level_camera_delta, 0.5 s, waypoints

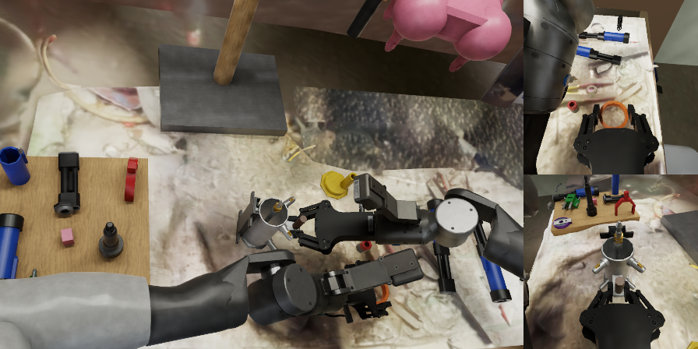R 244 648 254, -86 50 8, 9 -1 100, 18. L 400 648 159, 86 48 19, 22 -1 -98, 50. Camera 707, 25 85 46, 96 -28 0

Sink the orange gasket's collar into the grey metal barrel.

R501499501500500500482 L421400516501513481457
